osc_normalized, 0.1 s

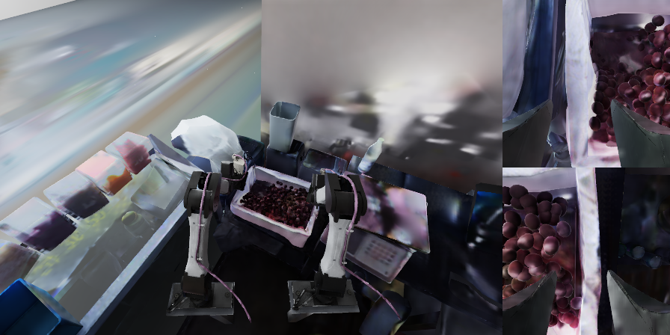R 422 -298 184, 57 -33 -75, -46 -89 4, 50. L 538 98 202, 71 -34 -62, -42 -91 1, 58. Camera -126 17 1119, 64 1 -77, -1 -100 -3

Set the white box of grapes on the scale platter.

[0.001, -0.002, -0.009, -0.002, -0.004, 0.001, -0.19, -0.004, -0.002, -0.058, 0.002, 0.006, 0.000, -0.34]
